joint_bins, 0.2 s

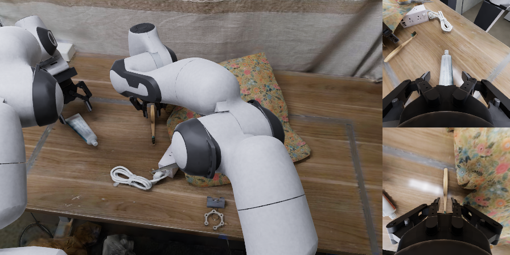R joints 23 61 13 -58 -13 117 -23, 670 147 65, -1 0 -100, 24 -97 0, 30. L joints 12 53 10 -69 -22 92 114, 615 388 71, -36 -40 -84, -74 67 0, 85. Camera -157 -96 953, 66 9 -75, 13 -99 0

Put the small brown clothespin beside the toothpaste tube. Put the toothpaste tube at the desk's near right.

128 131 128 129 128 130 128 90 127 127 126 121 129 134 130 255
